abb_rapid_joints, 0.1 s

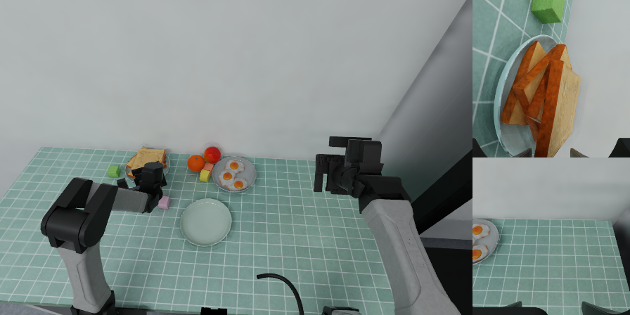R joints 1 74 75 -45 1 0, 337 -300 243, 73 0 -68, 1 -100 1, 74. L joints -10 113 51 30 -34 -108, 504 272 65, 79 42 -44, 40 19 90, 46. Camera -77 -32 828, 65 1 -76, 4 -100 3
T_ROB_R: MoveAbsJ [0.7,73.9,75.3,-44.6,0.6,-0.2], vmax, fine, tool0;
T_ROB_R: g_MoveTo 74.0;
T_ROB_L: MoveAbsJ [-10.1,113.3,51.0,30.2,-33.5,-108.2], vmax, fine, tool0;
T_ROB_L: g_MoveTo 46.1;

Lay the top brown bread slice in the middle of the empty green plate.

T_ROB_L: MoveAbsJ [-9.6,113.3,51.0,29.8,-32.5,-108.5], vmax, fine, tool0;
T_ROB_L: g_MoveTo 46.5;
